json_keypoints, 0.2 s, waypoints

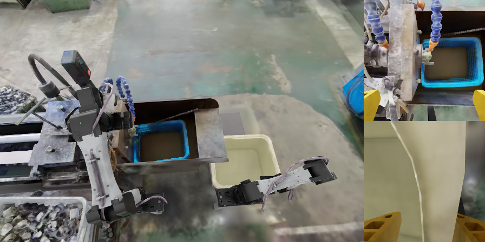R 78 -459 183, 19 1 -98, -98 5 -19, 47. L 274 275 754, 50 0 -87, 1 -100 1, 94. Camera -89 32 1397, 47 -2 -88, -7 -100 -1
{"right": {"points": [55.2, -460.2, 300.5, 111.3, -460.4, 189.2, 45.5, -456.8, 176.3]}, "left": {"points": [214.0, 274.6, 858.2, 274.8, 217.7, 754.7, 273.2, 331.7, 753.8]}}

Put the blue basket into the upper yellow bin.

{"right": {"points": [54.3, -455.5, 366.8, 110.5, -455.9, 255.4, 43.4, -454.6, 242.5]}, "left": {"points": [214.0, 274.6, 858.3, 274.9, 217.7, 754.8, 273.3, 331.7, 754.0]}}
